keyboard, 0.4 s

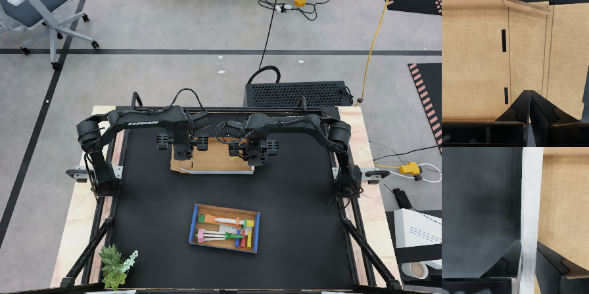R 127 995 426, 7 100 -1, -100 7 1, 9. L -143 956 433, -1 100 0, -100 -1 2, 0. Camera 1025, 0 91 42, 100 0 0

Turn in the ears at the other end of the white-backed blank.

R> x9 L> a2 f1 s23
